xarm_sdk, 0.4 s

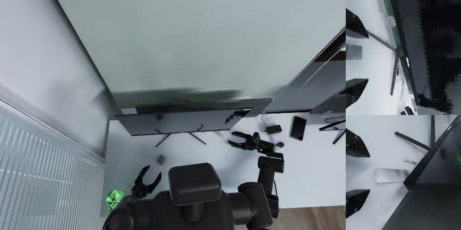R 408 -345 34, 47 72 -50, 84 -55 0, 58. L 206 155 126, 80 -53 -27, -55 -83 0, 72. Camera 33 53 1251, 42 -1 -91, -5 -100 -1
right.set_servo_cartesian([408.3, -345.3, 34.0, 180.0, -59.8, 56.8])
right.set_gripper_position(458)
left.set_servo_cartesian([206.5, 155.5, 126.4, -179.0, -74.3, -34.5])
left.set_gripper_position(567)

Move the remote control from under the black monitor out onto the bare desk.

right.set_servo_cartesian([435.7, -301.4, 22.1, 180.6, -60.0, 56.2])
right.set_gripper_position(450)
left.set_servo_cartesian([206.4, 155.5, 126.1, -179.1, -74.3, -34.4])
left.set_gripper_position(576)
